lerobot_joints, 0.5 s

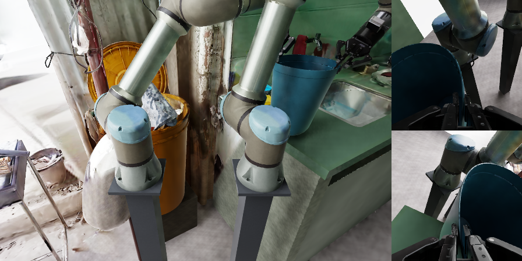R joints 23 -75 81 -51 -92 -30, 261 -498 287, -31 64 -70, 65 69 34, 10. L joints 35 -48 42 -48 -120 -10, 353 -303 288, -70 14 -70, 45 85 -27, 9. Camera -565 2 576, 83 1 -56, 1 -100 0
{"right_j1.pos": 23.1, "right_j2.pos": -75.4, "right_j3.pos": 81.5, "right_j4.pos": -51.3, "right_j5.pos": -92.4, "right_j6.pos": -29.7, "right_grip.pos": 11, "left_j1.pos": 35.2, "left_j2.pos": -48.3, "left_j3.pos": 42.3, "left_j4.pos": -48.0, "left_j5.pos": -119.9, "left_j6.pos": -10.4, "left_grip.pos": 10}

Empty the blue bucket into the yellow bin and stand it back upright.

{"right_j1.pos": 20.9, "right_j2.pos": -77.7, "right_j3.pos": 86.5, "right_j4.pos": -57.8, "right_j5.pos": -90.5, "right_j6.pos": -33.1, "right_grip.pos": 5, "left_j1.pos": 34.0, "left_j2.pos": -51.2, "left_j3.pos": 49.4, "left_j4.pos": -57.6, "left_j5.pos": -117.6, "left_j6.pos": -11.9, "left_grip.pos": 5}
